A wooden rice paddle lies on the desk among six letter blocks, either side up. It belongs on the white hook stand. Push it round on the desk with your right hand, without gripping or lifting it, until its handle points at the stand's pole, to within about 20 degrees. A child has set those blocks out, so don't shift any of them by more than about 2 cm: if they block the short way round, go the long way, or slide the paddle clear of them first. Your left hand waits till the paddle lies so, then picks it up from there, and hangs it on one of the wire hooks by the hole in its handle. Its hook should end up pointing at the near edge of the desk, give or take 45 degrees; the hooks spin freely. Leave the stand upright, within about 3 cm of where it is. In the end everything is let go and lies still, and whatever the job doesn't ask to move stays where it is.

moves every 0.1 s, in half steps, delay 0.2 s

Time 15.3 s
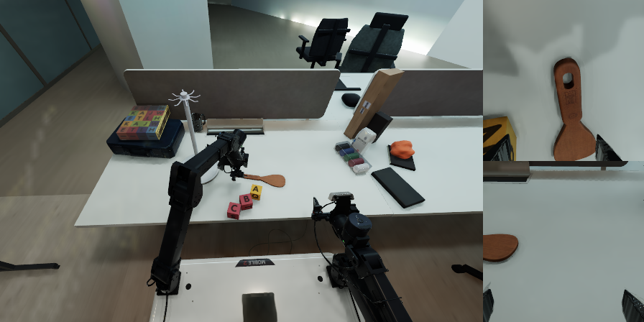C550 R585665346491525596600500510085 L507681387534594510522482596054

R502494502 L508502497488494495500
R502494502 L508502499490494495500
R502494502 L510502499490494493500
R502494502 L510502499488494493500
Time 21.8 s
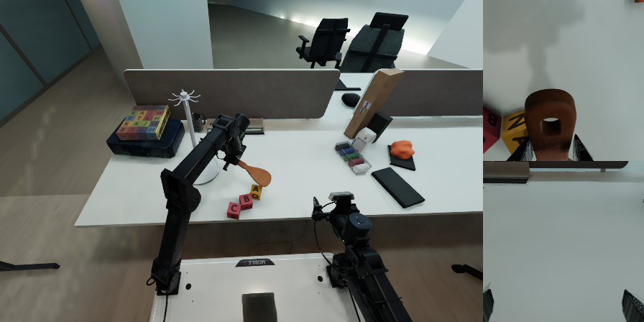C550 R585664346491525596600500510085 L496654383509596527544472585025

L449432480526520534490
L449432480526520534490
L449430484526520534490
L449428486528520534490
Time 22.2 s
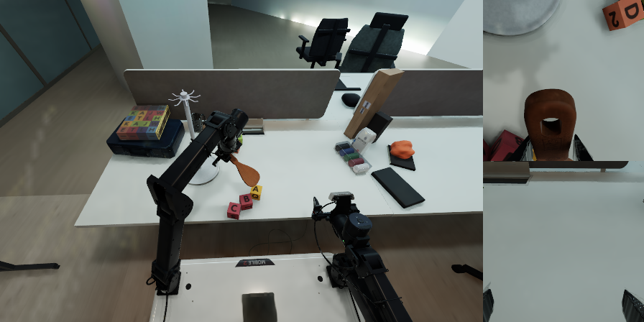C550 R585664346491525596600500510085 L487641379494590543562469572025

L451428486528520534490
L451426486528520534490
L451426486528520534490
L451428486528520534490
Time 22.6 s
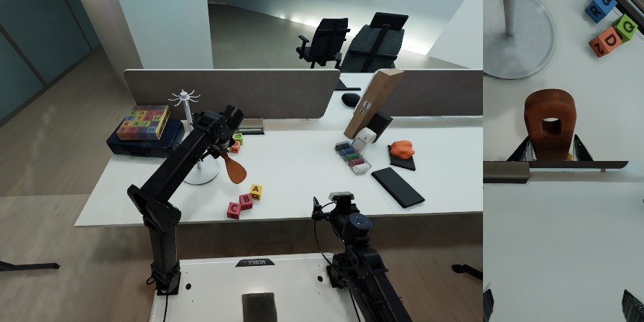C550 R585664346491525596600500510085 L478628376485579559577472558025

L451426486528518534490
L453426486527518536490
L453424486527518536490
L453424488530518534490
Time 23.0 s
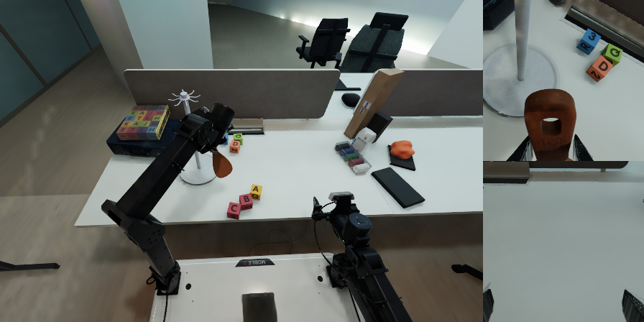C550 R585664346491525596600500510085 L470615374480565573588479543025

L448426498530518534490
L443428510530518534490
L460454521518512523490
L482478523509506513490
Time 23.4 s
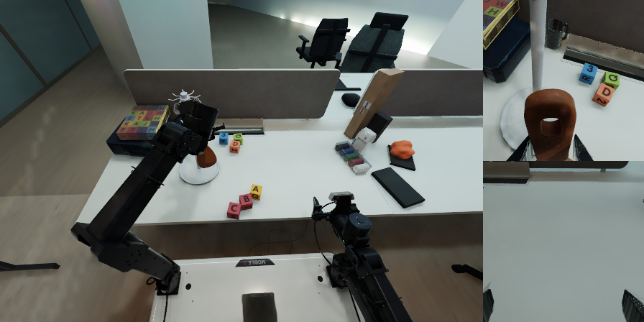C550 R585664346491525596600500510085 L460602373478547586595491529025

L494496522502504506490
L495500518
L495498516
L495494514
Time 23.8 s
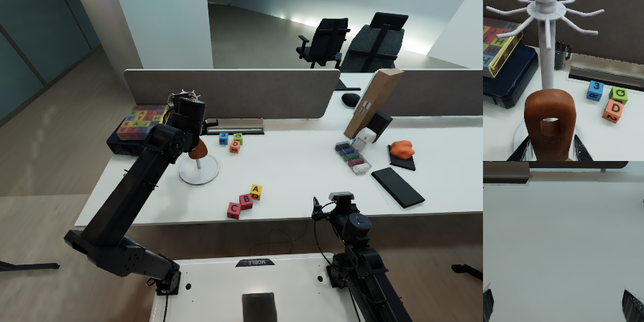C550 R585664346491525596600500510085 L458601377479544587597496526025

L493492516
L495492514
L497494508
L500494504
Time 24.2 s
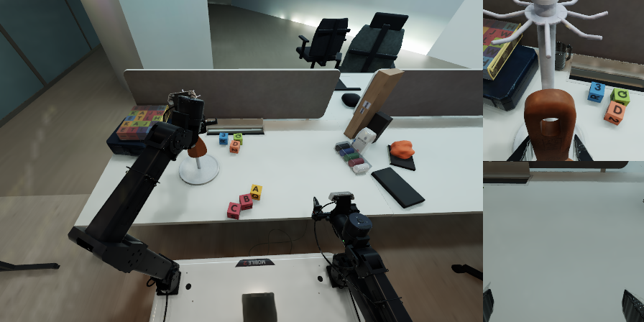C550 R585664346491525596600500510085 L457601379479544587597496526025

L498492502
L498492500
L498492500
L500494500
L500494500
L498494500
L498494500
L500494500
L500494500
L500494500
L500494500
L495494516
L490494531502498502490
L489496535
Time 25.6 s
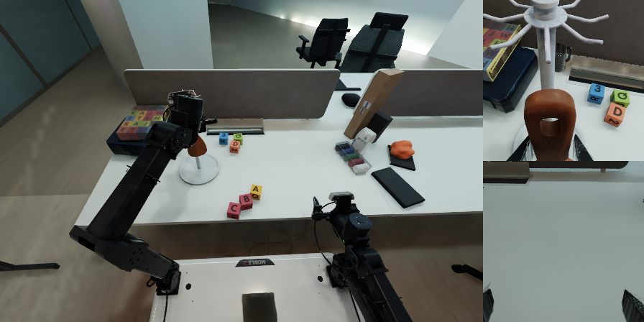C550 R585664346491525596600500510085 L457601381479543588597496525025

L492498529
L494496522
L495496518
L495496518
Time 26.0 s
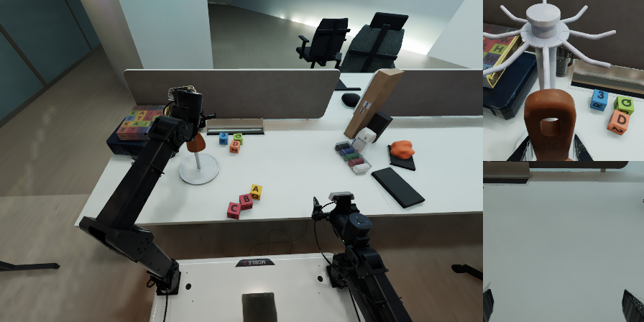C550 R585664346491525596600500510085 L455601387478543587596497526025

L495496518
L493498518
L493498518
L495498512
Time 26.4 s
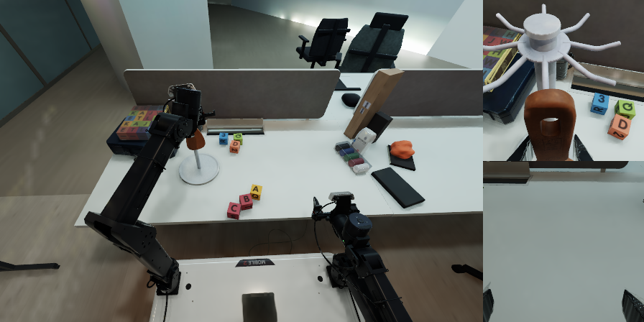C550 R585664346491525596600500510085 L454601390478543587596497526025

L497498510
L495498512
L495500512
L497504508
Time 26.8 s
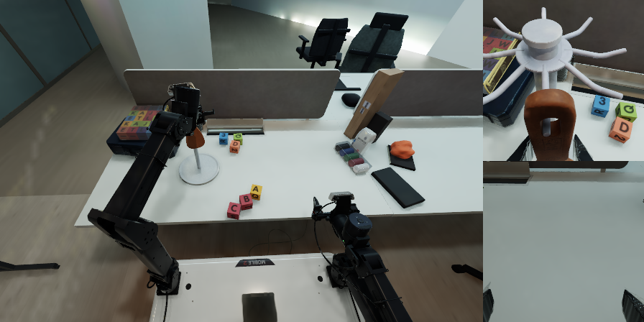C550 R585664346491525596600500510085 L453602392478543587596497526025

L500508504
L498506502
hold
L498496498
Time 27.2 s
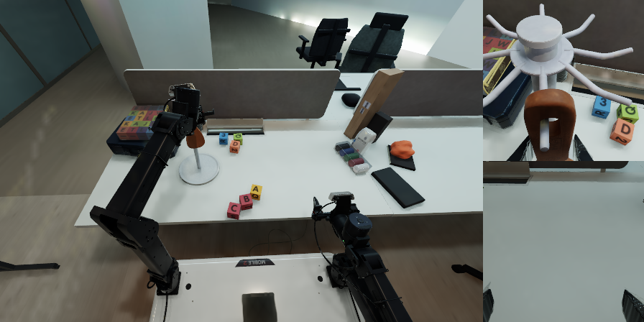C550 R585664346491525596600500510085 L452604394478544587596497526025

L498496498
L498496498
L498496496
L498496496
L498496498
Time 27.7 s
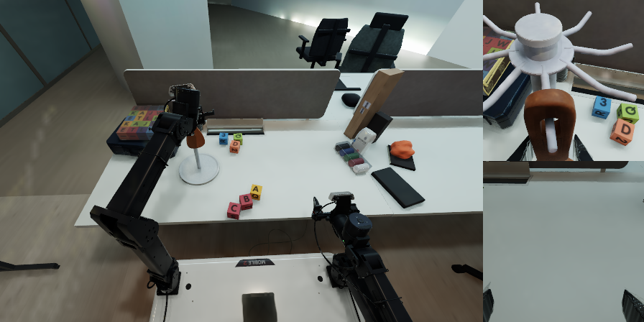C550 R585664346491525596600500510085 L452604394478543587596497526025

L500496498
L500496498
L498496498
L500496498
L498496498
L498496498500498500530
L500496498502498500530
L505498480500498500529
L513500463500500500511
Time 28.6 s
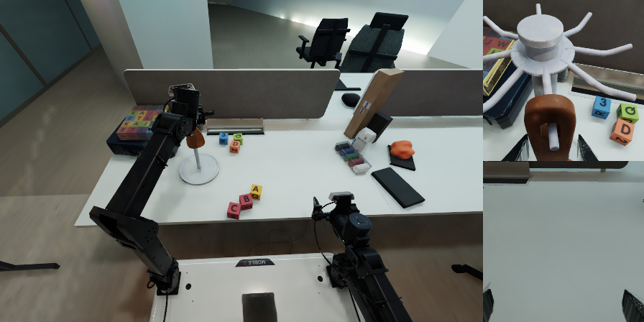C550 R585664346491525596600500510085 L452603394478543587596496526039

L514496447500498500512
L514494443500498500509
L516494441498498500517
L514496445498498500514
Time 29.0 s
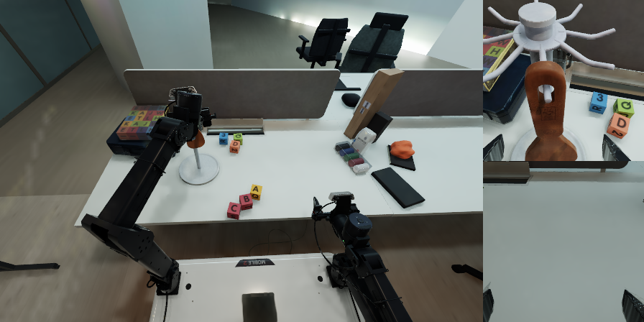C550 R585664346491525596600500510085 L456602386478542588597496525066

L510498453498496500507
L505500462
L504502474
L502502478496498500508
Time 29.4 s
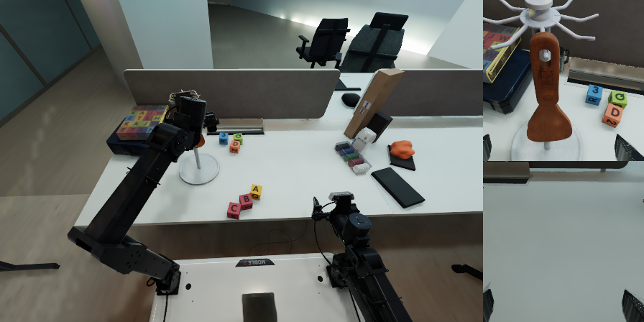C550 R585664346491525596600500510085 L459600378479542588597496525079

L501502480496498500508
L501500480
L501498480
L499498482
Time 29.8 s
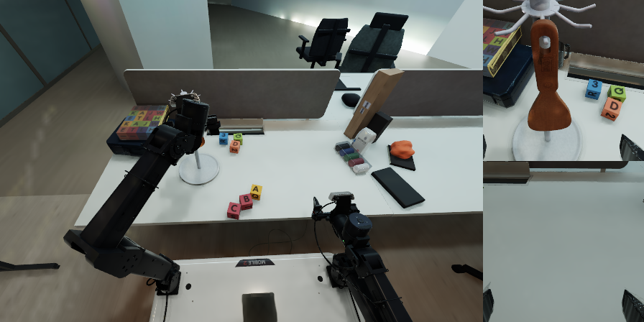C550 R585664346491525596600500510085 L460600374479543588597496525086

L499498482
L499500484
L499502490
L496502496
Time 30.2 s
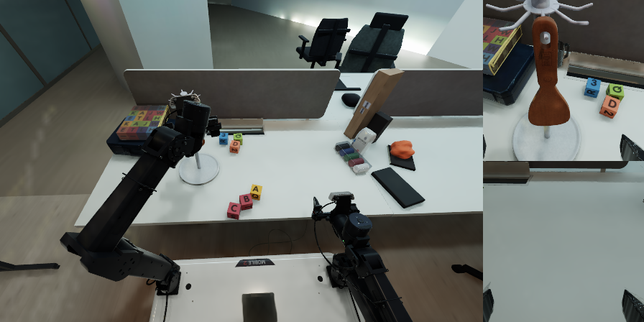C550 R585664346491525596600500510085 L461599372479543588597496525087

L496502498
L496502496
L496502496
L496502498
L496502498
L496502498
L496502498
L496502498
L496502498
L496502498
hold
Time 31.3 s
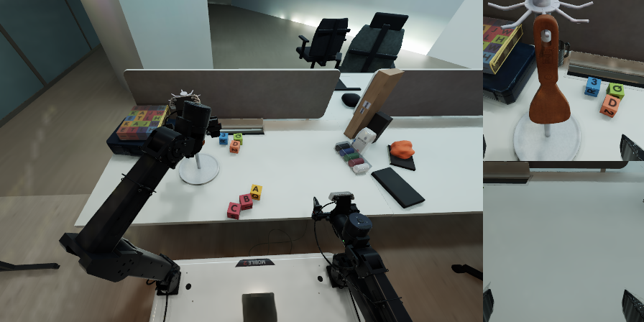C550 R585664346491525596600500510085 L461599371478543588596496526087

hold
hold
hold
hold
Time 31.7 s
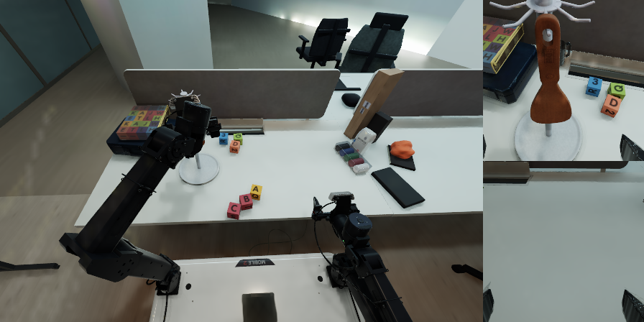C550 R585664346491525596600500510085 L461599371478543587596496526087

hold
hold
hold
hold
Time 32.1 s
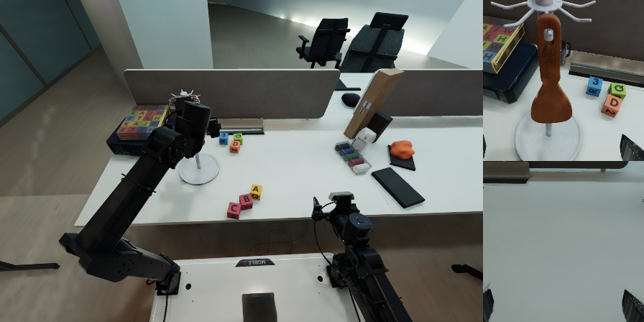C550 R585664346491525596600500510085 L460599371478543587596496526087

hold
hold
hold
hold
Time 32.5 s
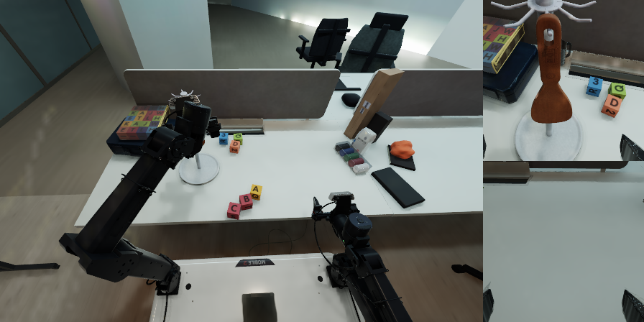C550 R585664346491525596600500510085 L460599371478543587596496526087

done
